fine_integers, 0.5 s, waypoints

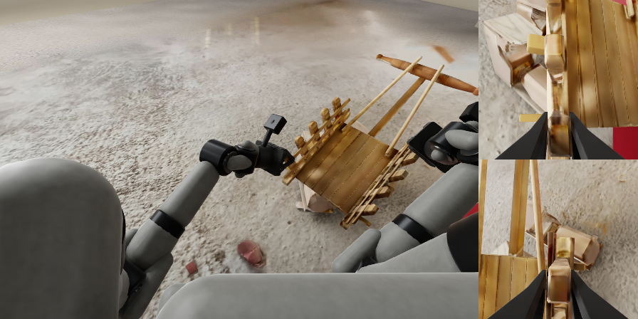R 498 -397 369, 76 -28 -59, -57 -73 -38, 21. L 520 -81 295, 40 -78 -48, -76 -58 31, 18. Base. Camera 64 60 770, 69 -1 -72, -1 -100 0
49807,-39730,36901,-25097,11255,-13895,2084,52045,-8061,29492,20879,-8095,9907,1831,0,0,0

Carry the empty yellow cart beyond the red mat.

49808,-39730,36903,-25102,11256,-13884,0,52046,-8059,29489,20891,-8098,9896,0,315,-455,490
